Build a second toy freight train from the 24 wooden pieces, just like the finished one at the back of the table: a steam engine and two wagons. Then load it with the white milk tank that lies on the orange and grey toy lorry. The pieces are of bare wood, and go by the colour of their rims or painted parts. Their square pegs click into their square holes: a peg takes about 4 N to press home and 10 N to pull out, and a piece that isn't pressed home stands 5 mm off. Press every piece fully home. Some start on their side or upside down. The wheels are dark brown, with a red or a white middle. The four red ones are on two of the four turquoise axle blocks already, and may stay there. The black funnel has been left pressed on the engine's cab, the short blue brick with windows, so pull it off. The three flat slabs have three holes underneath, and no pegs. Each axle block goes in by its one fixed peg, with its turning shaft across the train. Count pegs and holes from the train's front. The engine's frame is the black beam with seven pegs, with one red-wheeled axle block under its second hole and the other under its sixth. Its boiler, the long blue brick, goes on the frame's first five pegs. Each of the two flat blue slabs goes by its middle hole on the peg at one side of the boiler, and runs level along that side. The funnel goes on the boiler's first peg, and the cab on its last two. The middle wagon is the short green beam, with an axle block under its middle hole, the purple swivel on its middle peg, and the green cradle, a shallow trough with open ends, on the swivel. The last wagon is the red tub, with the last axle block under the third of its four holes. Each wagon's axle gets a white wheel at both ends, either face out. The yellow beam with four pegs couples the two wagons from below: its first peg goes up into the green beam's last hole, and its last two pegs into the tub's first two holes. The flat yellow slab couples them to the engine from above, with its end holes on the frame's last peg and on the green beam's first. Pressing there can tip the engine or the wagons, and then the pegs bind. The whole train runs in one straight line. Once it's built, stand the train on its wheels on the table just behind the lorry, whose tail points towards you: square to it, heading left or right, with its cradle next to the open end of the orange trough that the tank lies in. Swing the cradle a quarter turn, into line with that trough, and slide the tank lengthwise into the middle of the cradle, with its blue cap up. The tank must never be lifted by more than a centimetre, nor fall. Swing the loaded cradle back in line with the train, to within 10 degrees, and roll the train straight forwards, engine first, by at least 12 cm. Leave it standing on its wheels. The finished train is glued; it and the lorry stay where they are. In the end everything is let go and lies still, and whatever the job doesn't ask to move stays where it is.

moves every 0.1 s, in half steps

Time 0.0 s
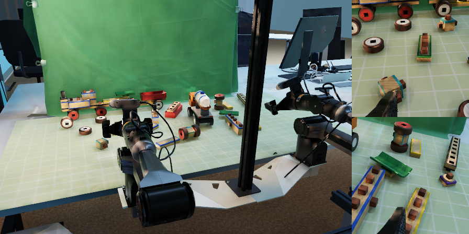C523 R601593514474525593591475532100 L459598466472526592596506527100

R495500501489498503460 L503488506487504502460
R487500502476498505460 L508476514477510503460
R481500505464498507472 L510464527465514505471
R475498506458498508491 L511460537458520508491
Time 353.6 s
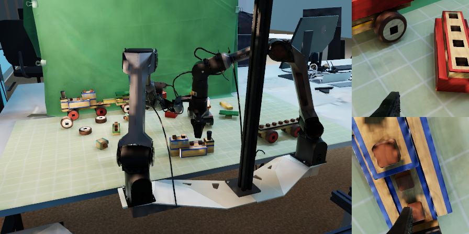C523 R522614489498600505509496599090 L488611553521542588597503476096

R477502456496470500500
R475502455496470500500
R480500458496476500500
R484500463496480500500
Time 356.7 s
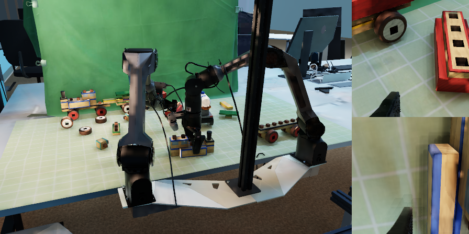C523 R516624478500600502481498598090 L488611553521542588597503476096

R495512488
R495510488
R497510489
R497508489
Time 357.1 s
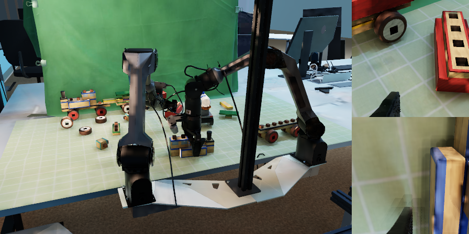C523 R516627478500600502481498598090 L488611553521542588597503476096

R497504489
R496498491
R496496491
R496496491
R496496491
R496496491
R496496491
R496496491
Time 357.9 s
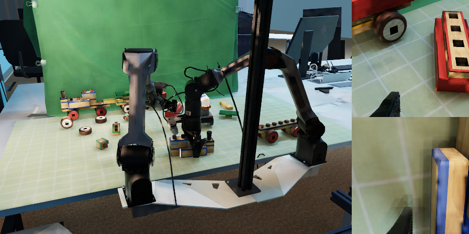C523 R516627478500600502482498598090 L488611553521542588597503476096

R496496491
R497496494
R498496496
R499496497
R498496499
R498496499
R498496499
hold
R498496499
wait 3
R500498504
R499500509
R499500509
R499500506
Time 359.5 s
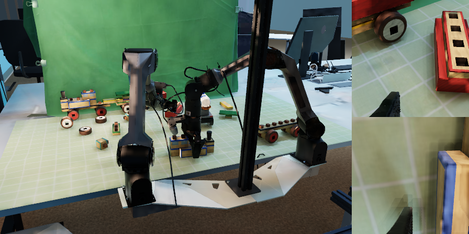C523 R516627477500600501482499598090 L488611553521542588597503476096

R499500506500500500461
R499500506500500500461
R499500506500500500475
R500500504500500500490
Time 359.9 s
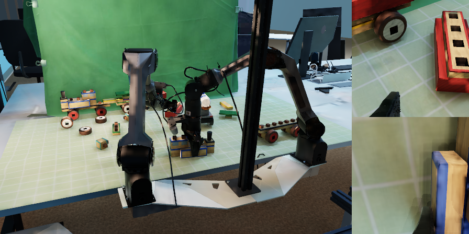C523 R516627477499600500482499598063 L488611553521542588597503476096

R500500504500500500490
R500500504500500500490
R500500504
R500500504
R500500504
R500500504
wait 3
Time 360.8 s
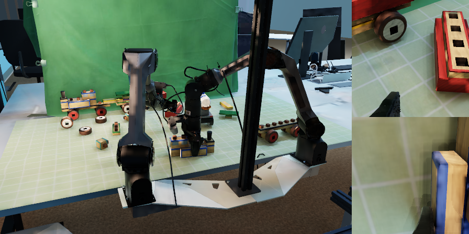C523 R516627477499600500482500598063 L488611553521542588597503476096

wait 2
R501476498
R502452497
R526436495
R552424491
R571434502500498500490
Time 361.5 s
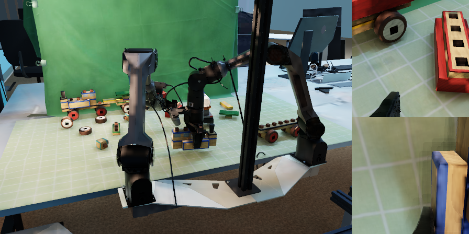C523 R519618477498600500482499598063 L488611553521542588597503476096

R584450514
R589462522
R564476517500498496490
R552482535
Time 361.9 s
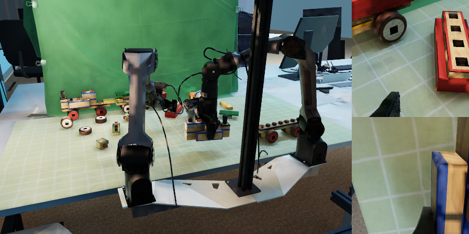C523 R530613480498600500481499598063 L488611553521542588597503476096

R545488554500496496490
R551488571500496496490
R540490554
R544490551499494497490
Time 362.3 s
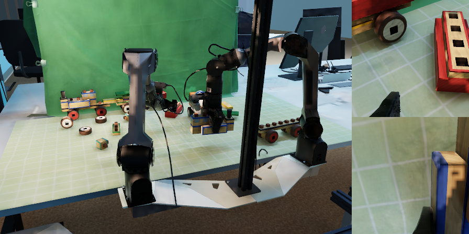C523 R536611491499600501480499598063 L488611553521542588597503476096

R549490554499494497490
R559490562499492497490
R547492546
R549492543
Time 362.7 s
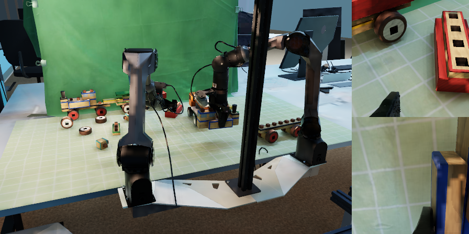C523 R543610501499600501477499597063 L488611553521542588597503476096

R557492545499496497490
R565490552498494496490
R554492538498494496490
R556492535497494498490
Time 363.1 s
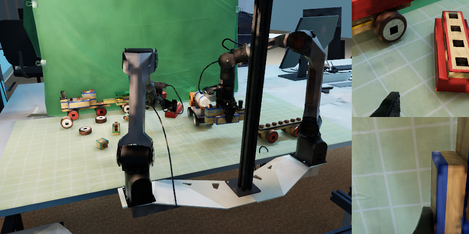C523 R551609510500600501475499597063 L488611553521542588597503476096

R563492535498494499490
R575492539498494499490
R560494528
R560494524498494499490
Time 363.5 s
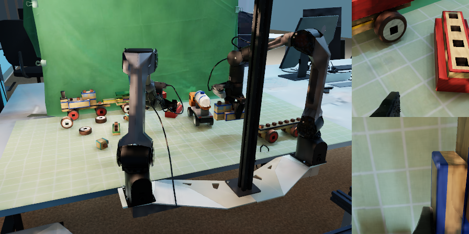C523 R561608517500600501473499596063 L488611553521542588597503476096

R568494523497494498490
R581492528497494498490
R562494520
R565494512498494499490
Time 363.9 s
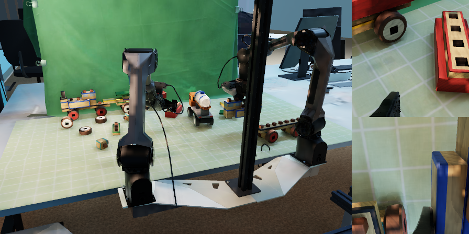C523 R571607522500600501471499596063 L488611553521542588597503476096

R571494509498494499490
R584494512497494498490
R565494508497494498490
R567496500497494498490
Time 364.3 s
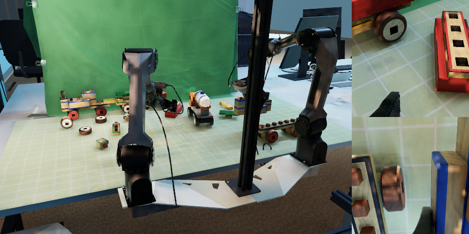C523 R583606526500600501468499595063 L488611553521542588597503476096

R575496495496494500490
R586496495496492500490
R565496492497494501490
R564496486497492501490
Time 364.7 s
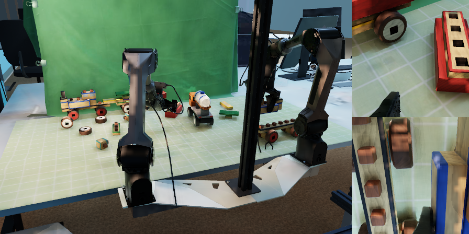C523 R595605527500600501466499594063 L488611553521542588597503476096

R564498482497494501490
R565498480496494500490
R556498479496494500490
R539498481496494500490
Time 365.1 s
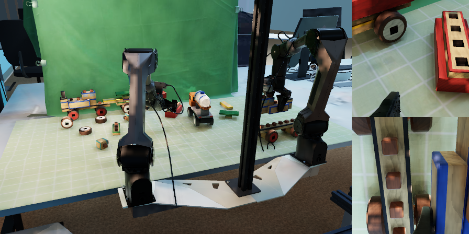C523 R605604526500600501463499593063 L488611553521542588597503476096

R530502480
R524504479
R520506477
R518504478
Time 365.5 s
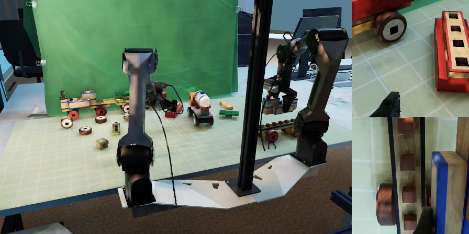C523 R609605525501600501462500593063 L488611553521542588597503476096

R516504481
R509504484
R506508482
R502510480
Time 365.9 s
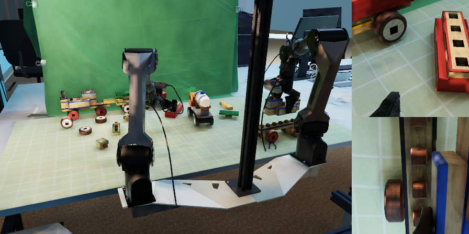C523 R612605523501600500462500592063 L488611553521542588597503476096

R501510482
R500506488
R500504493
R498502496
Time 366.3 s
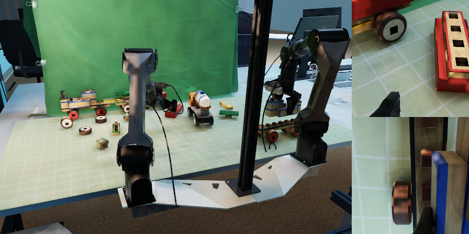C523 R612606521501600499462501592063 L488611553521542588597503476096

R496502495
R497502494
R497502494
R496502495
R496502495
R497502494
R496502495
R496502495
R497502494
R496502495
R498502487500498500490
R502504480
R503504474501498498490
R504504473
R507504472
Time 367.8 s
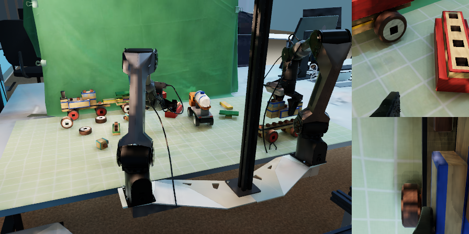C523 R612606518501600500461501592063 L488611553521542588597503476096

R507504472502500497490
R507506472
R508506475
R507504481
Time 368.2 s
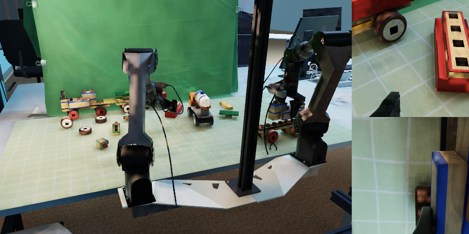C523 R613606514501600501461500592063 L488611553521542588597503476096

R505506487
R504508493
R503510495
R503510495
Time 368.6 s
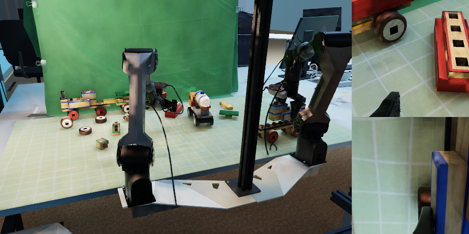C523 R613607514501600501462499592063 L488611553521542588597503476096

R503512495501498498490
R501512494
R500512496
R502510497
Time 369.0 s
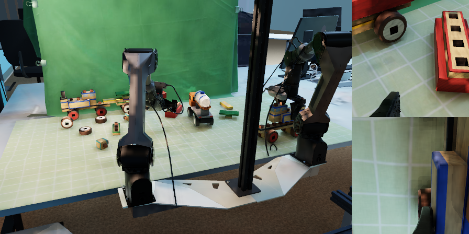C523 R613608514501600502462499592063 L488611553521542588597503476096

R502508497
R501506494
R501506494
R501506494
R501506494
R500504496
R500504496
R501504494
R503504495
R503504495
R500504496
R500504496
R501504494
R506504494
R510502494
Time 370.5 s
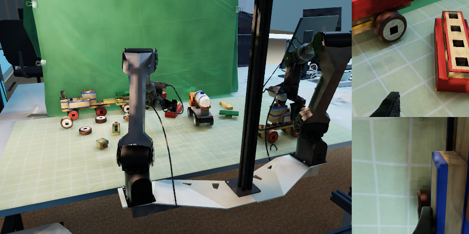C523 R613609514501600502461499592063 L488611553521542588597503476096

R507504495
R506506494
R503506495
R503506495
R503506495
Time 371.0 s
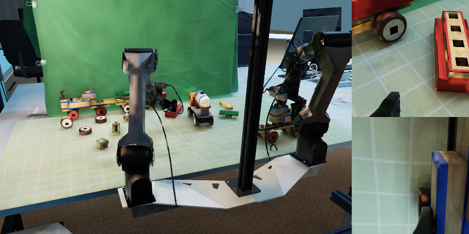C523 R614609514501600502461499592063 L488611553521542588597503476096

R503506495
R503504495
R502502497
R502502497
R502502497
R502502497
R502502497
R502502497
hold
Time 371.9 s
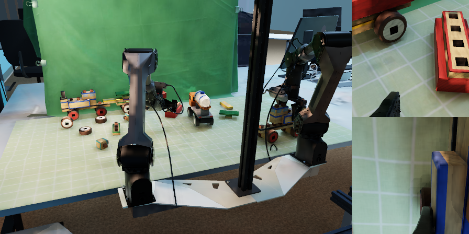C523 R614609513502600502461499592063 L488611553521542588597503476096

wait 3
R496500502498498499490
R492498502499494497490
R492498502
R494498503
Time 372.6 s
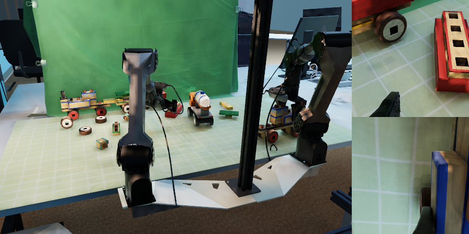C523 R614610513503600501458500591063 L488611553521542588597503476096

R497498505
R497498505
R497498505
R497498505
R497498505
R497498505
R498498503
